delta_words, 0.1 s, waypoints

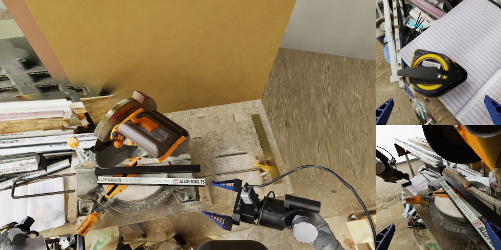R 63 919 257, -95 11 29, 31 20 93, 103. L -662 1130 177, -63 70 33, 46 0 89, 103. Camera 1196, -1 87 50, 100 1 0

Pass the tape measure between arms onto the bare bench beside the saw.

R down 1 tipaway 0 close 1 L left 15 down 20 away 10 tipaway 0
